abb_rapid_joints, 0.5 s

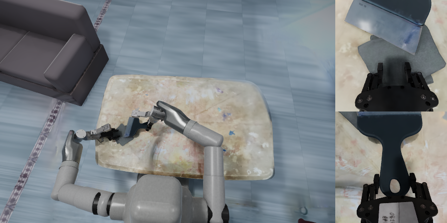R joints 93 0 -105 -63 62 52 38, 458 129 123, 3 32 -95, 99 -10 0, 54. L joints -11 62 23 -69 -28 -6 -67, 408 357 19, 33 -70 -63, -91 -42 -1, 39. Camera 77 -10 1228, 41 1 -91, 8 -100 2
T_ROB_R: MoveAbsJ [92.5,0.0,-104.6,-63.0,62.3,52.1,37.9], vmax, fine, tool0;
T_ROB_R: g_MoveTo 54.5;
T_ROB_L: MoveAbsJ [-11.0,61.6,23.3,-68.9,-28.1,-5.6,-67.4], vmax, fine, tool0;
T_ROB_L: g_MoveTo 38.6;

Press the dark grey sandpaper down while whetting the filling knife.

T_ROB_R: MoveAbsJ [92.5,-0.4,-104.8,-62.9,62.3,52.2,37.7], vmax, fine, tool0;
T_ROB_R: g_MoveTo 50.4;
T_ROB_L: MoveAbsJ [-11.0,61.4,23.8,-68.5,-27.8,-5.3,-67.1], vmax, fine, tool0;
T_ROB_L: g_MoveTo 37.9;
